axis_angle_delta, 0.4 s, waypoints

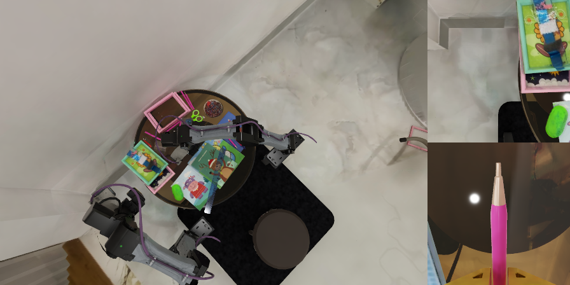R 316 32 24, 0 0 -100, 99 13 0, 5. L 269 356 311, 50 0 -87, 2 -100 1, 93. Camera 70 111 1176, 16 -15 -98, -68 -73 0

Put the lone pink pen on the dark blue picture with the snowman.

right position: -0.3 -0.3 2.8; rotation: -0.62 0.58 0.54 1.1; gripper: 0.0
